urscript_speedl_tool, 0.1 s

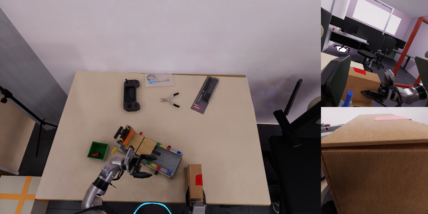R 158 1039 128, 2 -2 100, 100 0 -2, 56. L -40 865 194, 95 -29 -14, -24 -35 -90, 77. Camera 1099, 0 88 48, 100 1 0

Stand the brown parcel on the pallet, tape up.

speedl(in_tool([0.000, 0.000, 0.000, 0.00, 0.00, 0.00]), a=5) # right
rq_move(11) # right
speedl(in_tool([-0.023, 0.066, -0.146, 0.53, -0.03, 0.10]), a=5) # left
rq_move(14) # left
